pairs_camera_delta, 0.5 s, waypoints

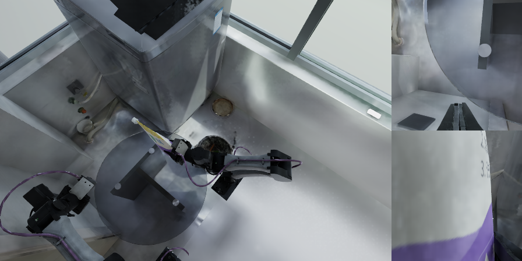R -122 75 938, -88 -34 32, 43 -86 28, 48. L -453 249 836, 2 -9 100, 80 60 4, 0. Camera 1116, 0 -39 -92

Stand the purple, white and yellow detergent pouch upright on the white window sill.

R: position x=+114 y=-144 z=-65 rotation rx=+2.6 ry=-17.4 rz=+7.9 grip=-39 | L: rotation rx=+0.0 ry=+0.0 rz=+0.1
